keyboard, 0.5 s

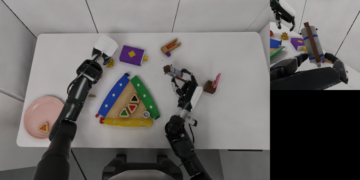R 158 736 308, -55 11 83, 77 -32 55, 40, tips -12 123 171, -10 186 169, -14 119 104, -35 126 109, -55 129 107. L -144 773 417, -21 97 14, 53 -1 85, 47, tips 3 116 176, 1 186 172, 10 120 106, 31 124 110, 49 127 105. Camera 849, -3 95 32, 100 3 0

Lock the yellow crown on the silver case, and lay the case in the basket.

R> x40 L> a5 f15 w4 z8
